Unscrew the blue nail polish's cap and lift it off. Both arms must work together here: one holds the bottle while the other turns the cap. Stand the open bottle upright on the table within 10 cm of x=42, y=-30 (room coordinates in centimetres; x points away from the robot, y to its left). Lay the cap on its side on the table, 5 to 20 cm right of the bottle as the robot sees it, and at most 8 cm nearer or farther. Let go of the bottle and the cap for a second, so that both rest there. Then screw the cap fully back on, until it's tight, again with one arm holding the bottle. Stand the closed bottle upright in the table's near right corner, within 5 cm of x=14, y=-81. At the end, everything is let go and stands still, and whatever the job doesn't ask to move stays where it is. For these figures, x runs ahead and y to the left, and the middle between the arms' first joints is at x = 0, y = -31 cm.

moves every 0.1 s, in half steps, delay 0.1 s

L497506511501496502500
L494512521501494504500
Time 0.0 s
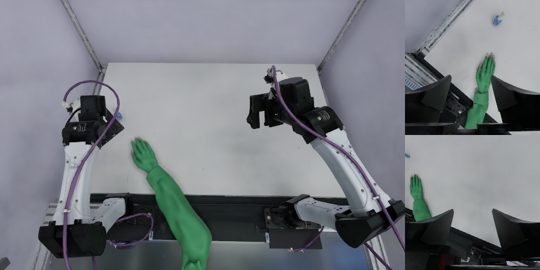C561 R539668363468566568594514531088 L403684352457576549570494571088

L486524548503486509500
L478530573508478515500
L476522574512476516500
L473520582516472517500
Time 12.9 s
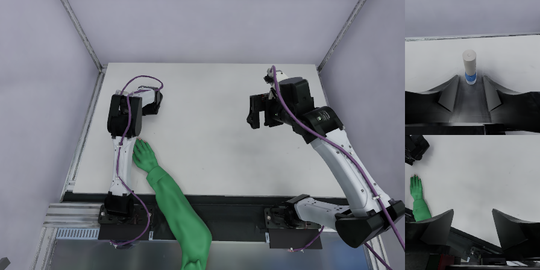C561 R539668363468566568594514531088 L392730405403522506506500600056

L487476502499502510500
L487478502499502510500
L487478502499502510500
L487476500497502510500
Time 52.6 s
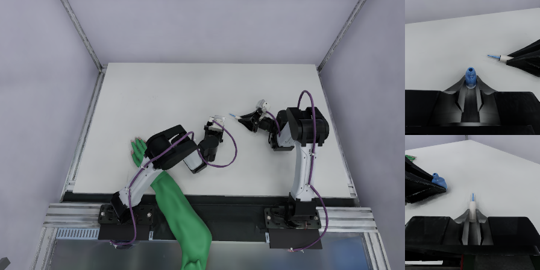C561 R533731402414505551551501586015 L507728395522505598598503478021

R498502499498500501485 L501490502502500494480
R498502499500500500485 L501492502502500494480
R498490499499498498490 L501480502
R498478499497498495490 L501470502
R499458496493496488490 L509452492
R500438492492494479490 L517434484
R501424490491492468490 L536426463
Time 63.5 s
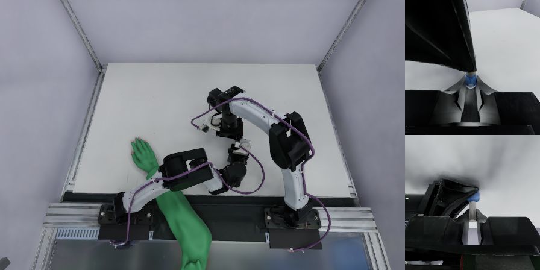C561 R527718367510599497517502599015 L530728370521503598598502479021

R500522506497558503490
R501522504497560503490
R501522504497562503490
R503522505497562503490
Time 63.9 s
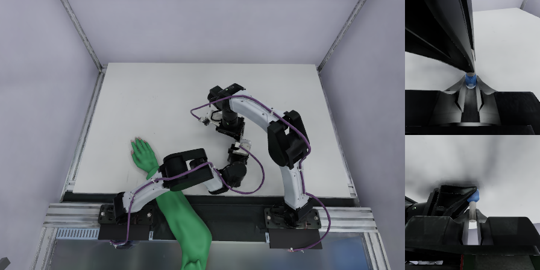C561 R527718368510599495541500591015 L530728370521503598598502479021

R503520505497562503490
R503520505497562503490
R503520505497562503490
R503518505497562503490
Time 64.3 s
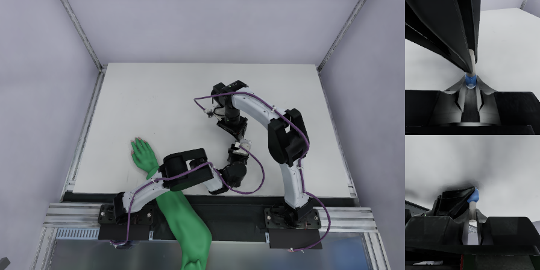C561 R528719368508599493564500577015 L530728370521503598598502479021

R503518505497562503490
R503518505496562501490
R501518502496562501490
R501516502498562501490
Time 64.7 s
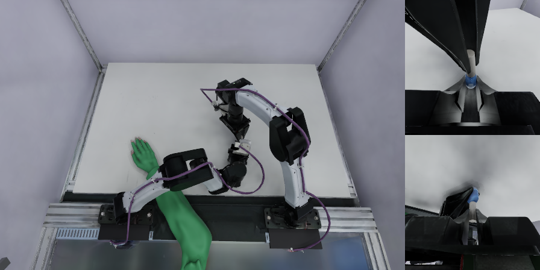C561 R528719369505599491585500553015 L530728370521503598598501479021

R501516502498562501490
R503516503498564501490
R503516503497564503490
R503516503497564503490
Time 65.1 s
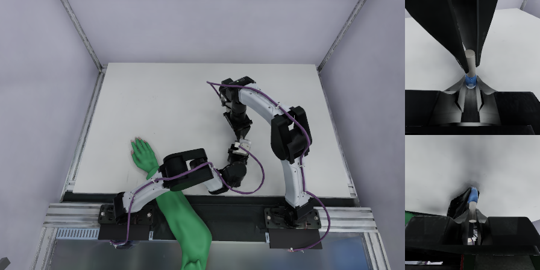C561 R529719369504599490595500532015 L530728370521503598598501479021

R504516501499566504490
R502516501499566502490
R502516501501566502490
R502516501499566502490
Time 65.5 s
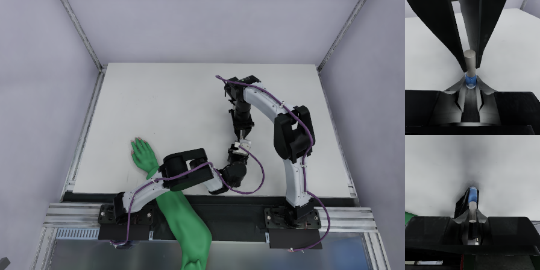C561 R530719369501599489600500505015 L530728370521503598598501479021

R502516501499566502490
R502516501499566502490
R502516499499568502490
R502516499499568502490
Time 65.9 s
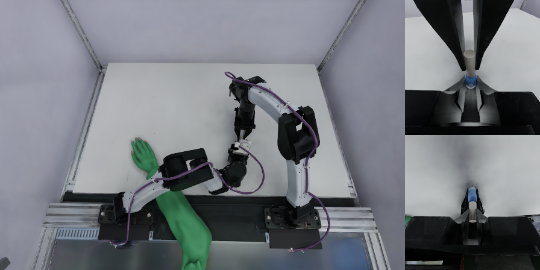C561 R530719369498599490598500479015 L530728370521503598598501479021

R502516499499568502490
R502516499498568501490
R502516499498570499490
R502516499498570499490
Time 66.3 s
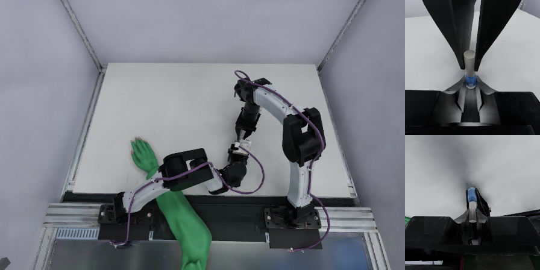C561 R531719368495600492588500453015 L530728370521503598598501479021

R502516499498572499490
R504516499498572499490
R504516499498572499490
R504516499498572499490
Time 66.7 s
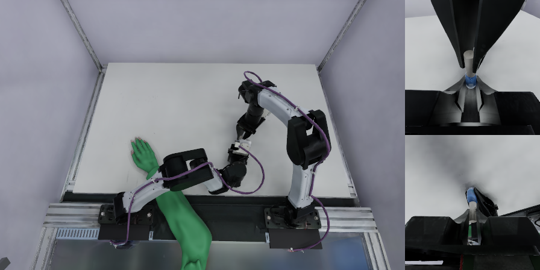C561 R531719368493600493569500428016 L530728370521503598598501479021

R504514499498570499490
R505514497498570499490
R505514497498570499490
R505514497498572499490
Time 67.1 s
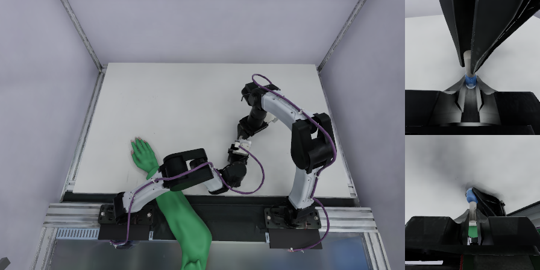C561 R531719367492600496550500414016 L530728370521503598598501479021

R504514499498556499490
R504514499496540499490
R504514499498524499490
R504514499498516499490
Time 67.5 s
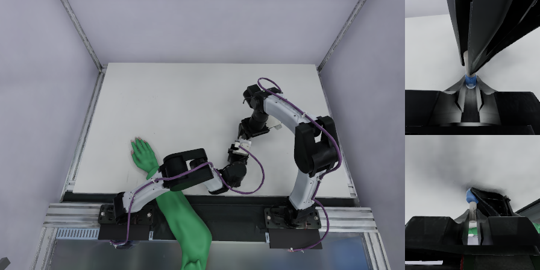C561 R531719367492600497531500405015 L530728370521503598598501479021

R504514499498514499490
R504514499498512499490
R504514499498512499490
R504514499498512499490
R504514499500512500490
R504514499500512500490
